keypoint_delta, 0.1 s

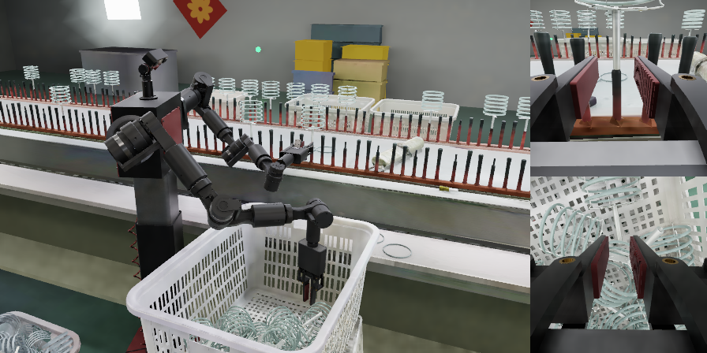R 155 967 1394, -2 100 4, 72 4 -69, 21. L 191 592 2044, 41 0 91, 91 0 -41, 36. Camera 915, 0 34 94, 100 0 0

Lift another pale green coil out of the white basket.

R481548525516506475529494477 L500500500504500498496500502
